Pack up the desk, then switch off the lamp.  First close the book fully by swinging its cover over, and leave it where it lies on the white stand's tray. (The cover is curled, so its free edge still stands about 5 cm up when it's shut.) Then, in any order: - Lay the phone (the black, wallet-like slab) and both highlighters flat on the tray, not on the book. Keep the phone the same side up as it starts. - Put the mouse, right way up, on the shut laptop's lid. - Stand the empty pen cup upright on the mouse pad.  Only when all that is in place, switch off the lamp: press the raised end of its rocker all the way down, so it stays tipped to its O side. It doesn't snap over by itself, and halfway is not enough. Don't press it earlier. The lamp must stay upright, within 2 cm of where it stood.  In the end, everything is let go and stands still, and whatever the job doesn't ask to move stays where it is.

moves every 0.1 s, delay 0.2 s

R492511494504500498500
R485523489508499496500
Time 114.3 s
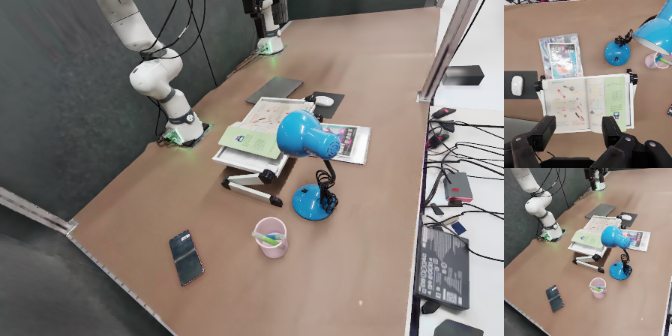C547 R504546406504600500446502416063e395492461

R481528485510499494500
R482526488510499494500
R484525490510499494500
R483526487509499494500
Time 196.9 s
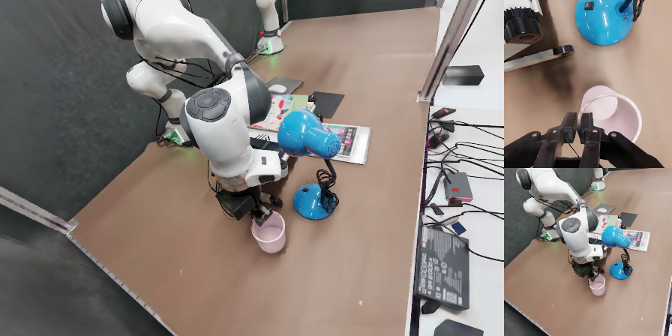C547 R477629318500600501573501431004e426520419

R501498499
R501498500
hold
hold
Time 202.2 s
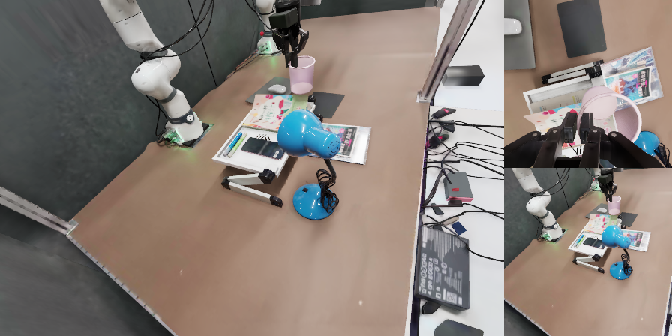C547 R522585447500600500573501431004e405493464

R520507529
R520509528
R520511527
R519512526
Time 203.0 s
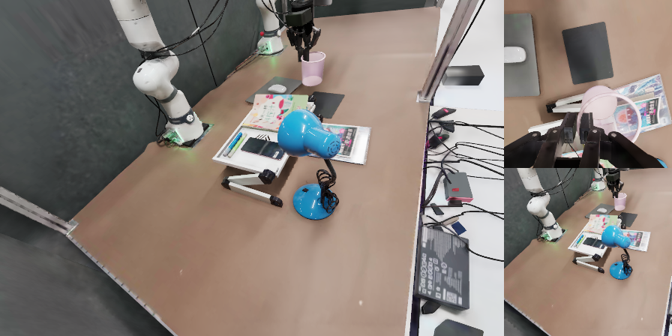C547 R536595471499600500573501431004e419498466

R516521523
R515523522
R515525521
R514526519
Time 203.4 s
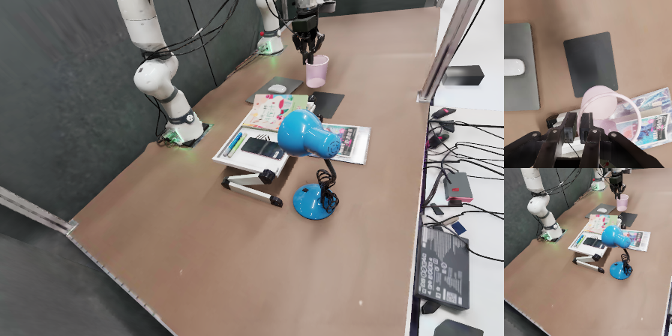C547 R541605480499600500573501431004e427502467

R513526518
R513526519
R513526519
R513527519
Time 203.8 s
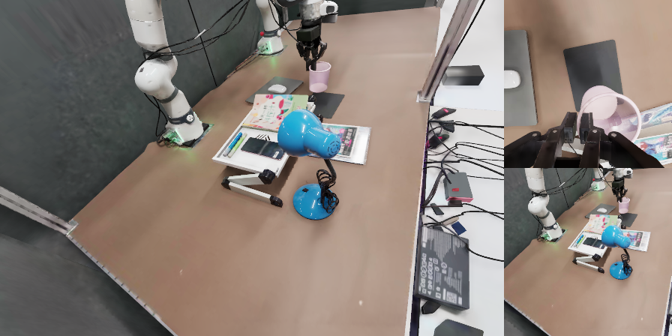C547 R546616488499600500573501431004e434507468

R513528518
R513528517
R512526515
R508517509
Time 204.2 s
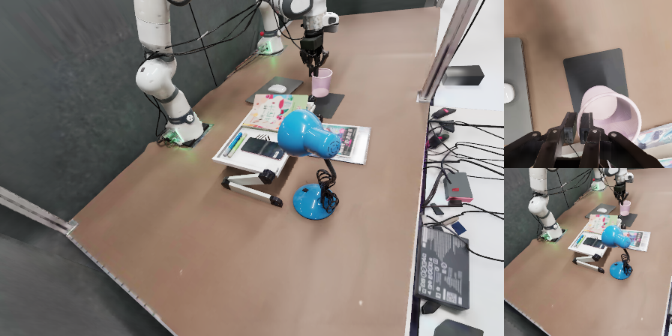C547 R549626495499600500573501431004e440512470

R505513503
R503513501
R503517502
R503515502
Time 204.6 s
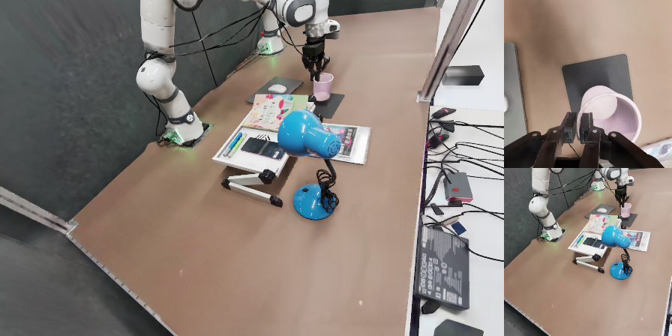C547 R551633497499600500573501431004e444516471

R503507501
R502505500
R502507500
R502509500
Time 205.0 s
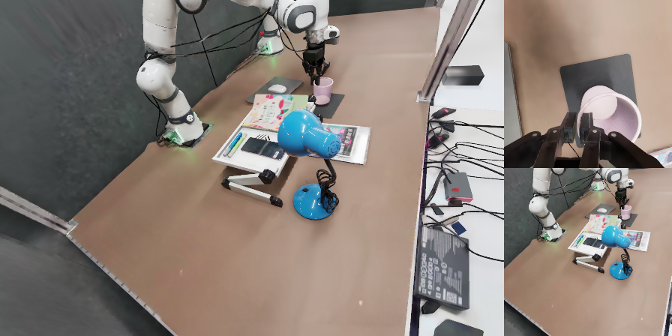C547 R551637498499600500573501431004e446518471

R502509501
R502507501
R501506500
R502505499500500499526
